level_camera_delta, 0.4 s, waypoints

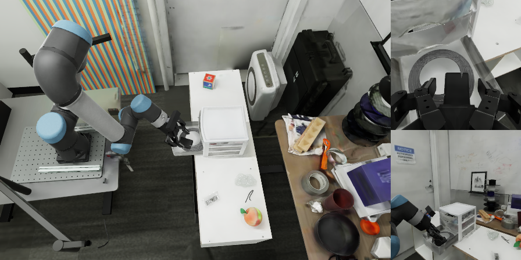R -64 1070 509, 60 77 -21, -32 0 -95, 64. Camera 1134, -1 89 46, 100 1 0

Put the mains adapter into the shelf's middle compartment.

R508529497500501500501
